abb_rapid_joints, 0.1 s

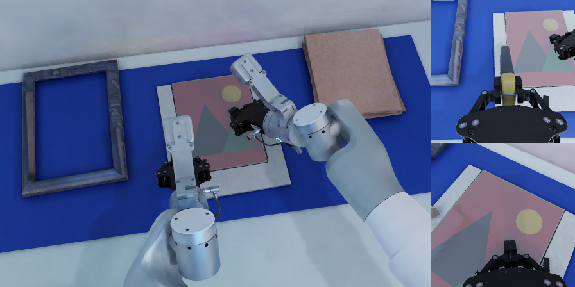R joints 52 7 -46 -45 27 33 16, 666 -11 23, 59 46 -66, 62 -78 1, 0. L joints -19 7 33 -108 -56 50 67, 522 101 120, 80 6 -60, 8 -100 0, 19. Camera 88 77 1013, 46 -4 -89, -8 -100 0
T_ROB_R: MoveAbsJ [51.9,6.9,-46.4,-44.6,27.2,32.8,15.7], vmax, fine, tool0;
T_ROB_R: g_MoveTo 0.0;
T_ROB_L: MoveAbsJ [-19.3,7.5,33.5,-107.8,-56.1,50.4,67.1], vmax, fine, tool0;
T_ROB_L: g_MoveTo 18.9;

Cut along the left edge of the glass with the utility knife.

T_ROB_R: MoveAbsJ [51.9,6.8,-46.5,-44.4,27.1,33.1,15.8], vmax, fine, tool0;
T_ROB_R: g_MoveTo 0.6;
T_ROB_L: MoveAbsJ [-17.2,7.7,34.0,-110.2,-56.1,50.7,68.5], vmax, fine, tool0;
T_ROB_L: g_MoveTo 0.0;
